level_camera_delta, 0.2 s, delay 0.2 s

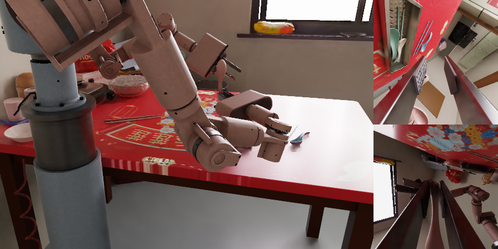R 126 346 1088, -37 5 93, -90 23 -37, 15. L 182 296 1211, 78 40 -49, 58 -76 30, 29. Camera 493, 0 38 92, 100 0 0

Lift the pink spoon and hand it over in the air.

R500500500500500500485 L490510489491503504501
